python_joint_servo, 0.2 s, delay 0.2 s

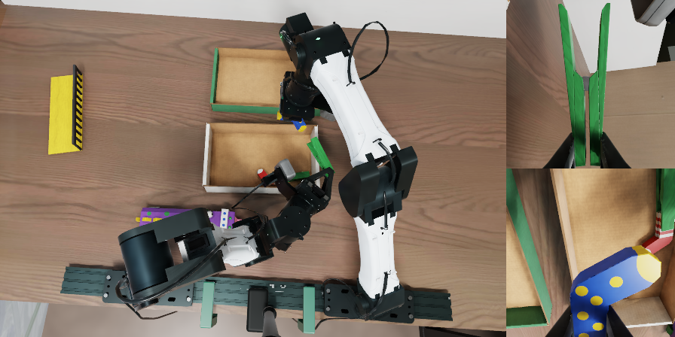R joints 25 132 134 -90 -10 115, 393 -39 161, -5 17 -98, -100 1 6, 18. L joints -68 107 37 60 -31 -87, 261 -130 153, 81 -56 -14, 3 -20 98, 15. Camera 10 23 925, 31 1 -95, 6 -100 1
right.servo_j([0.441, 2.304, 2.330, -1.576, -0.183, 2.009])
right.gripper.move(0.018)
left.servo_j([-1.180, 1.868, 0.643, 1.047, -0.545, -1.516])
left.gripper.move(0.015)

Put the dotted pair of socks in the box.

right.servo_j([0.449, 2.282, 2.325, -1.569, -0.191, 2.009])
right.gripper.move(0.000)
left.servo_j([-1.180, 1.872, 0.634, 1.046, -0.546, -1.516])
left.gripper.move(0.000)
